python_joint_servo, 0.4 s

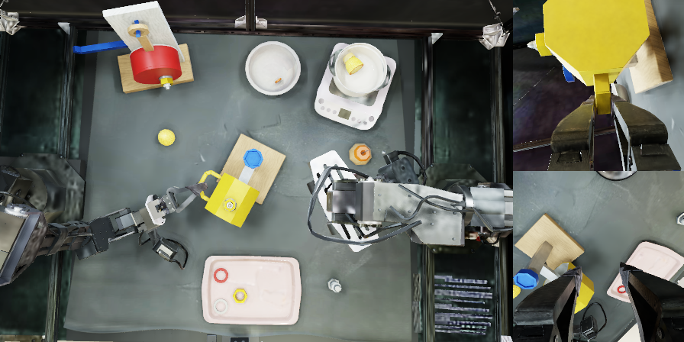R joints -2 -8 12 0 84 153, 5 -145 222, 1 2 -100, -90 -44 -1, 37. L joints -20 26 62 135 85 -83, 32 93 92, 41 -91 -7, 7 11 -99, 12. Camera 3 -17 860, 9 -1 -100, 3 -100 1
right.servo_j([-0.029, -0.144, 0.216, -0.003, 1.466, 2.671])
right.gripper.move(0.037)
left.servo_j([-0.350, 0.450, 1.090, 2.358, 1.481, -1.445])
left.gripper.move(0.012)

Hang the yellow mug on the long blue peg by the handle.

right.servo_j([-0.031, -0.140, 0.229, 0.001, 1.465, 2.665])
left.servo_j([-0.750, 0.274, 1.110, 1.922, 1.432, -1.261])
left.gripper.move(0.000)
